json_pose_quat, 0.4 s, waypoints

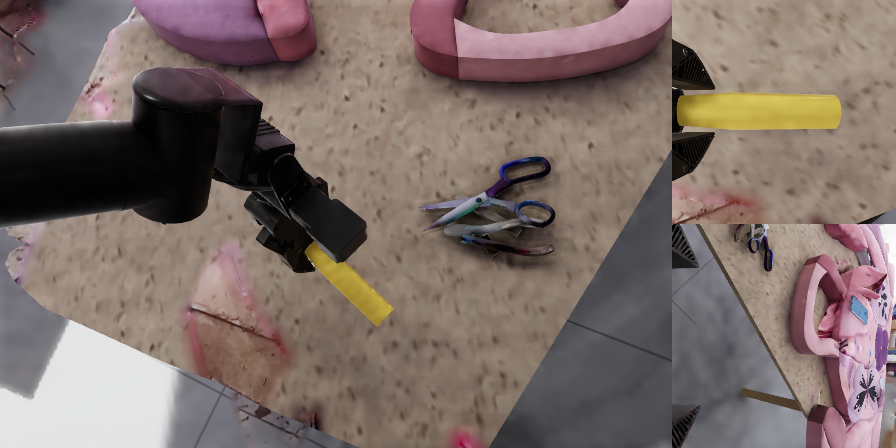R 267 -448 316, 75 29 -59, 36 -93 0, 103. L 386 205 106, -13 -3 -99, -77 64 8, 37. Camera 149 0 858, 34 22 -92, 7 -98 -21
{"right": {"position": [0.267, -0.448, 0.316], "rotation": [0.085, -0.876, -0.163, -0.446], "gripper": 0.103}, "left": {"position": [0.386, 0.205, 0.106], "rotation": [0.066, 0.425, -0.903, -0.012], "gripper": 0.037}}

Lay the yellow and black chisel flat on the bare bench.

{"left": {"position": [0.357, 0.294, 0.089], "rotation": [0.127, 0.156, -0.979, -0.015], "gripper": 0.000}}
